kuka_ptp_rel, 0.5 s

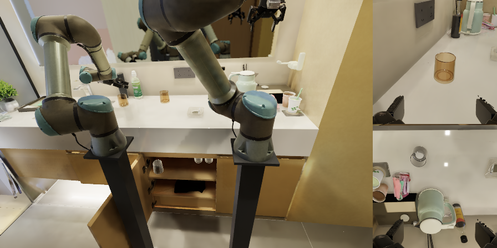R joints 44 -126 111 -95 -70 -41, 374 -372 508, 47 2 -88, 1 100 3, 88. L joints 113 -45 90 -133 -153 -88, 658 483 166, 34 -82 -46, -92 -38 1, 88. Camera -611 -147 574, 86 14 -50, 13 -99 -6

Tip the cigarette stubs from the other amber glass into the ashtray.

L: PTP_REL {A1 8.22, A2 3.43, A3 -5.32, A4 6.37, A5 2.21, A6 5.44}
